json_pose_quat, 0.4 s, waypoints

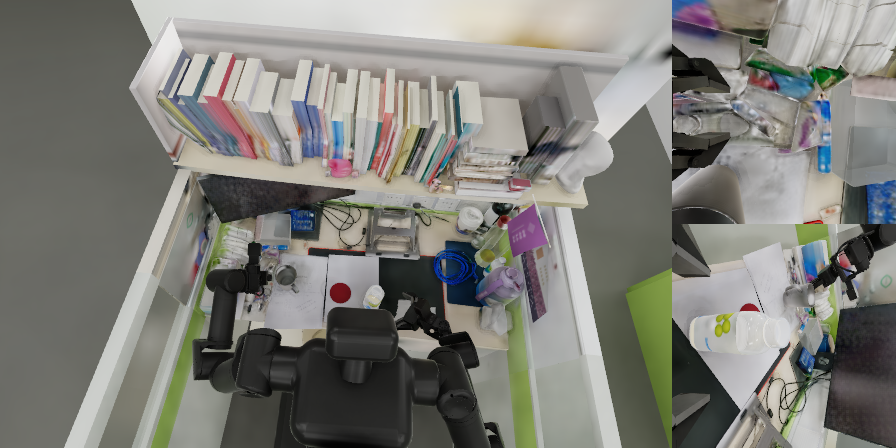R 295 -146 133, 48 77 -43, 85 -53 -1, 107. L 380 364 53, 36 2 -93, 9 -100 1, 43. Camera -101 50 1435, 48 3 -88, 9 -100 2
{"right": {"position": [0.295, -0.146, 0.133], "rotation": [0.262, -0.740, -0.407, -0.466], "gripper": 0.107}, "left": {"position": [0.380, 0.364, 0.053], "rotation": [0.003, -0.982, -0.048, -0.182], "gripper": 0.043}}

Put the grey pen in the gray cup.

{"right": {"position": [0.292, -0.138, 0.128], "rotation": [0.269, -0.731, -0.422, -0.464]}, "left": {"position": [0.378, 0.366, 0.051], "rotation": [0.005, -0.983, -0.047, -0.178], "gripper": 0.042}}
